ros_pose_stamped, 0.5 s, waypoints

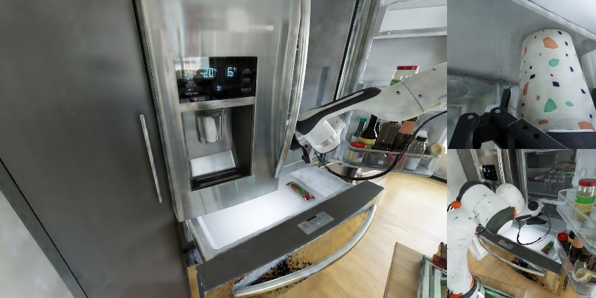R 696 -209 71, 73 20 -66, -26 97 0, 88. Camera 257 531 499, 66 -61 -43, -69 -73 -2
pose: {position: {x: 0.6962, y: -0.2086, z: 0.0710}, orientation: {x: -0.120, y: 0.902, z: 0.054, w: 0.411}}
gripper: {position: 0.0878}

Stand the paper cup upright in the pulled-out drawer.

pose: {position: {x: 0.6958, y: -0.2066, z: 0.0717}, orientation: {x: -0.118, y: 0.902, z: 0.054, w: 0.412}}
gripper: {position: 0.0712}
